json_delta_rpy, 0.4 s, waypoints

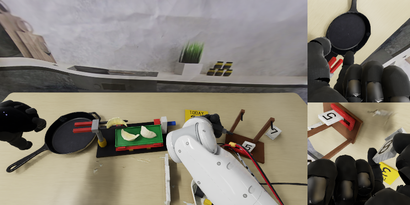R 478 -197 89, -16 -15 -98, -77 64 3, 32, tips -42 -141 187, -25 -180 187, -26 -129 97, -21 -133 86, 2 -125 79. L 413 332 222, 0 8 -100, 100 0 0, 33, tips -39 128 201, -18 166 196, -20 121 110, -9 124 99, -1 121 84. Camera 163 -12 615, 70 1 -72, 0 -100 -1

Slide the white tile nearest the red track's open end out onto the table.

{"right": {"position": {"x": -21.3, "y": -68.7, "z": 88.1}, "rotation": {"roll": 3.5, "pitch": 2.2, "yaw": 27.7}, "grip": 0.00, "thumb": {"thumb_x": -0.1, "thumb_y": 0.1, "thumb_z": 0.0}}, "left": {"position": {"x": 0.0, "y": -0.1, "z": 0.1}, "thumb": {"thumb_x": 0.1, "thumb_y": -0.4, "thumb_z": 0.1}, "index": {"index_x": -0.2, "index_y": 0.3, "index_z": 0.1}}}
